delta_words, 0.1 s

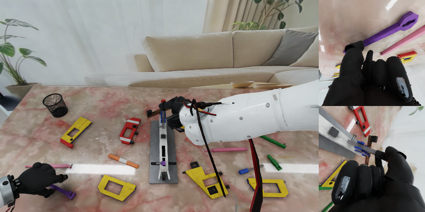R 18 491 462, -85 7 52, -40 -73 -56, 20, tips 3 -141 187, 11 -161 182, -26 -133 97, -14 -131 88, 7 -125 77. L -371 666 219, 14 99 -4, 37 -1 93, 26, tips -43 132 192, -35 153 185, -41 124 94, -31 126 85, -12 122 85. Camera 689, 1 73 68, 100 -1 0

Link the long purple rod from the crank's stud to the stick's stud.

R right 0 tipaway 0 open 2t501499500i500500500r500500500 L right 1 down 14 near 2 tipaway 0 close 9t503503499i502497498r500500500
